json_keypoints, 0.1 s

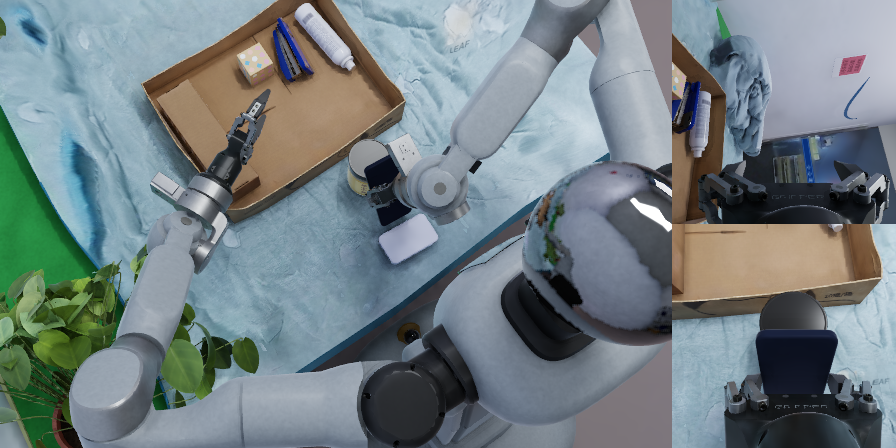R 345 -37 107, 38 -3 -92, -7 -100 0, 72. L 544 92 283, 48 -88 -7, -10 -13 99, 101. Camera 7 307 1443, 24 -16 -96, -56 -83 0
{"right": {"points": [299.2, -34.1, 218.3, 348.1, 8.4, 107.3, 341.7, -83.3, 107.5]}, "left": {"points": [486.8, 196.7, 291.3, 538.3, 83.8, 343.1, 550.3, 99.6, 223.4]}}

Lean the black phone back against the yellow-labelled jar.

{"right": {"points": [298.4, -34.2, 211.2, 347.1, -12.2, 100.9, 343.6, -62.3, 100.8]}, "left": {"points": [487.0, 196.9, 291.0, 538.3, 83.9, 343.1, 550.3, 99.6, 222.9]}}
